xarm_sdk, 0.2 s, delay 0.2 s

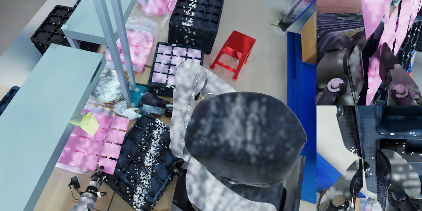R 153 -105 107, -12 -20 -97, 98 -18 -8, 12. L 516 176 112, 28 -85 -45, 12 -44 89, 9. Camera 185 172 1146, 20 -40 -89, -89 -45 0
right.set_servo_cartesian([152.7, -105.5, 106.6, -175.4, 12.8, 80.4])
right.set_gripper_position(85)
left.set_servo_cartesian([516.4, 175.6, 112.3, 117.0, -0.9, 17.5])
left.set_gripper_position(66)

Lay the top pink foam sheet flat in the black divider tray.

right.set_servo_cartesian([152.8, -105.6, 106.8, -175.4, 12.8, 80.3])
right.set_gripper_position(0)
left.set_servo_cartesian([517.4, 175.3, 135.9, 119.3, -0.5, 17.5])
left.set_gripper_position(0)
